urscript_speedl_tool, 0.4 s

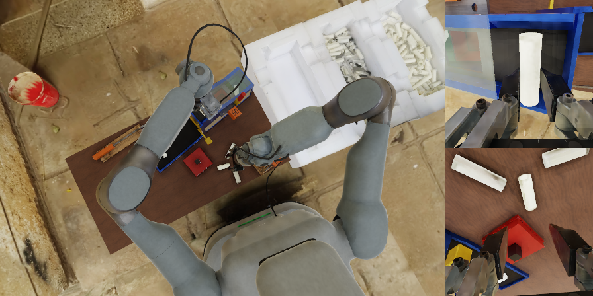R 29 1208 50, -35 93 -10, 10 -7 -99, 43. L -77 1073 252, -3 100 -2, -76 -3 -65, 19. Camera 1493, 0 100 9, 100 0 0

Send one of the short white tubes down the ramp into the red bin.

speedl(in_tool([0.022, 0.009, 0.058, 0.02, 0.07, -0.23]), a=5) # right
rq_move(144) # right
speedl(in_tool([-0.001, 0.002, 0.000, -0.01, 0.00, 0.00]), a=5) # left
rq_move(255) # left
